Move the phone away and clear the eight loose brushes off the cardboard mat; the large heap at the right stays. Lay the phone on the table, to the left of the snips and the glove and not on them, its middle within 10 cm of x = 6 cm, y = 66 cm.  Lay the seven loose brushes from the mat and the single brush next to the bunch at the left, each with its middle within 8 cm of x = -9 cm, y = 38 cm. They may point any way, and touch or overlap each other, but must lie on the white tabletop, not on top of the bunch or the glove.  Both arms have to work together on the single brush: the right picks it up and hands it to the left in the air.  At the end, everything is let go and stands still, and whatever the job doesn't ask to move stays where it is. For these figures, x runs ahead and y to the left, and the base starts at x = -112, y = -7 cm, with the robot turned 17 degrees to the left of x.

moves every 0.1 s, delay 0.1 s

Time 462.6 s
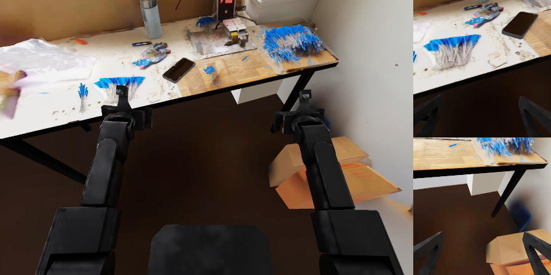C559 R578631351511553584599484497100e582608233 L439629353490552585599514503099e434607235

B519504494
B519504494
B520504494
B520504494
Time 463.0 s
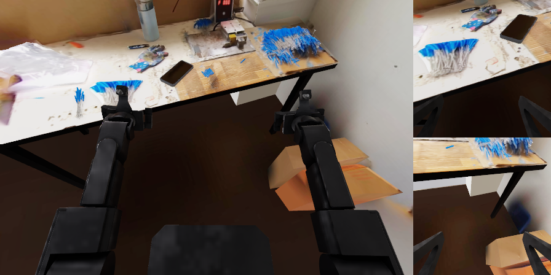C559 R578631351511553584599484497100e582608233 L439629353490552585599514503099e434607235

B520504494
B520504494
B520503494
B520503494
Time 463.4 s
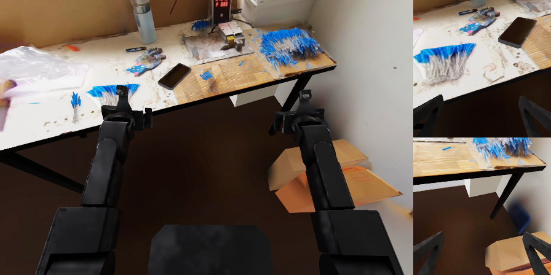C559 R578631351511553584599484497100e582608233 L439629353490552585599514503099e434607235

B520503494
B520503494
B520503494
B520503494
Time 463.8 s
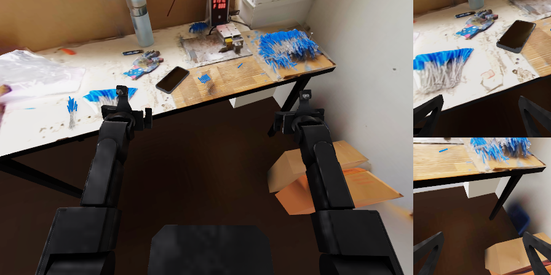C559 R578631351511553584599484497100e582608233 L439629353490552585599514503099e434607235

B520503494
B520502494
B520502494
B520502494
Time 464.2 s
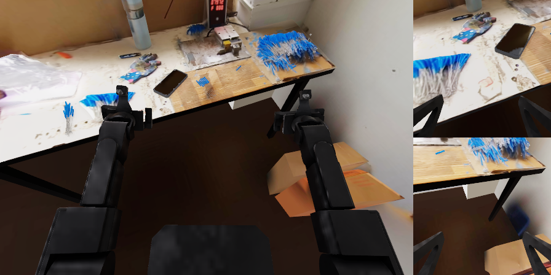C559 R578631351511553584599484497100e582608233 L439629353490552585599514503099e434607235

B520502494
B520502494
B520502494
B520501494
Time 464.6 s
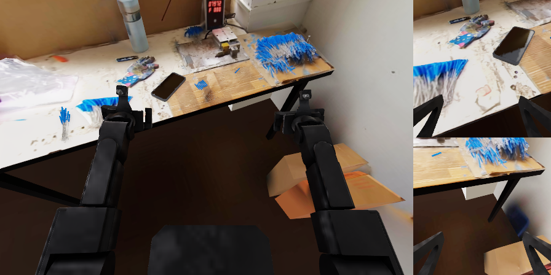C559 R578631351511553584599484497100e582608233 L439629353490552585599514503099e434607235

B520501494
B520501494
B520502494
B520502494
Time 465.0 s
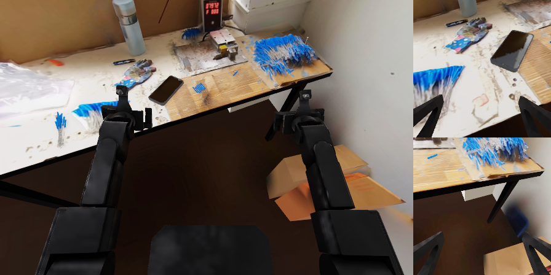C559 R578631351511553584599484497100e582608233 L439629353490552585599514503099e434607235

B520502494
B520502494
B520501494
B521501494
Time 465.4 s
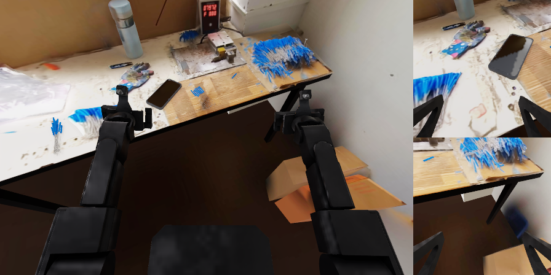C559 R578631351511553584599484497100e582608233 L439629353490552585599514503099e434607235

B521501494
B521502494
B520502494
B520502494
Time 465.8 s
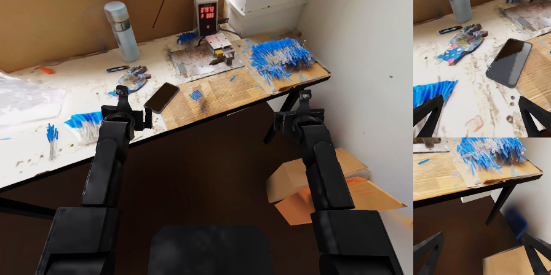C559 R578631351511553584599484497100e582608233 L439629353490552585599514503099e434607235

B520502494
B520502494
B520502494
B520502494
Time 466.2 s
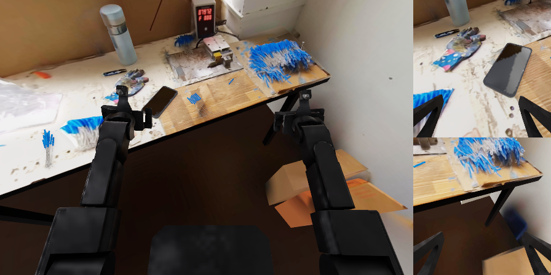C559 R578631351511553584599484497100e582608233 L439629353490552585599514503099e434607235

B520501494
B521501494
B521501494
B521502494
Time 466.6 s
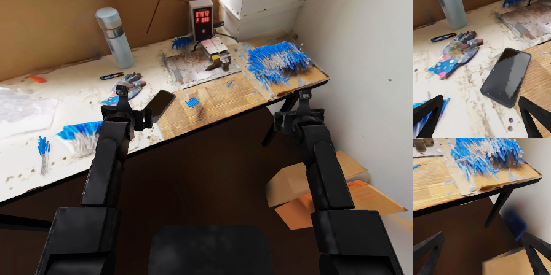C559 R578631351511553584599484497100e582608233 L439629353490552585599514503099e434607235

B520502494
B520502494
B520502494
B520502494
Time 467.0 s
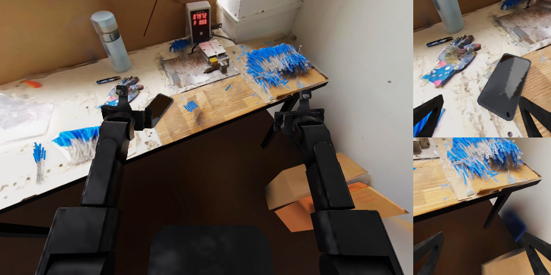C559 R578631351511553584599484497100e582608233 L439629353490552585599514503099e434607235

B520502494
B520502494
B520501494
B520501494
